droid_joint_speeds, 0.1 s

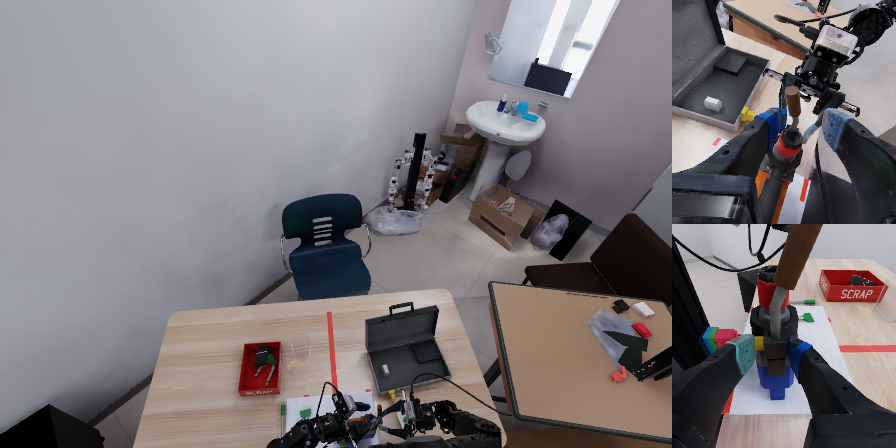R joints 22 54 -75 58 -5 32 77, 165 -116 144, 0 99 -13, 100 0 1, 24. L joints -6 -37 59 114 -34 -11 11, 168 -84 220, 26 -93 -26, -92 -32 21, 35. Camera -103 26 1256, 70 -5 -71, -8 -100 -1

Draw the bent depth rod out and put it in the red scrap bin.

[0.00, -0.01, 0.00, -0.02, -0.01, -0.02, 0.02, 0.87, 0.21, 0.17, 0.05, -0.04, 0.04, 0.43, -0.10, 0.62]
